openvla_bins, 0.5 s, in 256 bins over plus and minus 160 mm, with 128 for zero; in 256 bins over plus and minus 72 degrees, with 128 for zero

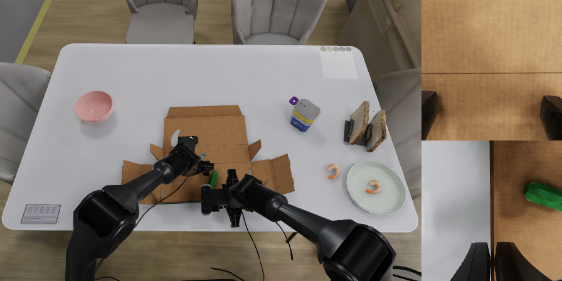R 50 175 864, -15 27 95, -4 -96 27, 2. L -67 98 953, 0 23 97, 100 1 0, 83. Camera 896, 1 -49 -87

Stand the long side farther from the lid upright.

128 125 135 110 128 128 0 128 128 128 128 128 128 255
